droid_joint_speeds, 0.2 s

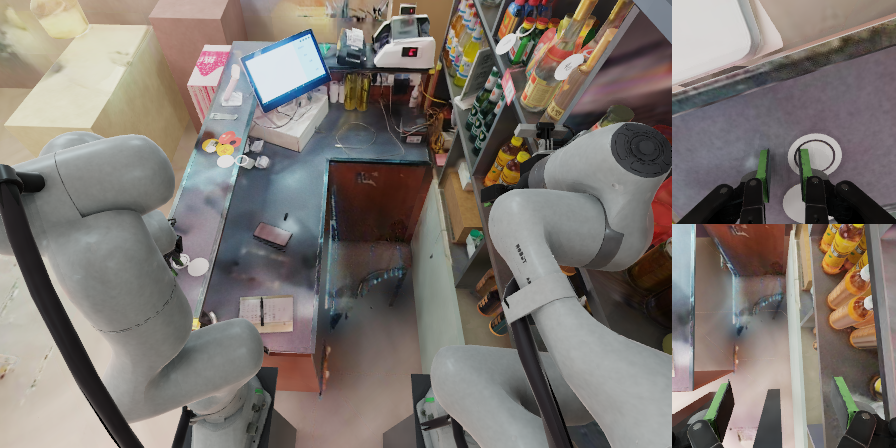R joints -3 -64 -7 -161 -5 125 -6, 345 -324 399, 47 -2 -88, 2 -100 3, 88. L joints 24 17 9 -149 -10 164 -31, 349 521 13, -1 1 -100, 96 -27 -1, 28. Camera -123 13 991, 55 2 -83, 4 -100 0

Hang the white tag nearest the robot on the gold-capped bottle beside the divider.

[0.00, 0.00, 0.00, 0.00, 0.00, 0.00, 0.00, 0.00, -0.12, -0.27, 0.16, -0.16, 0.16, -0.11, -0.15, 0.67]
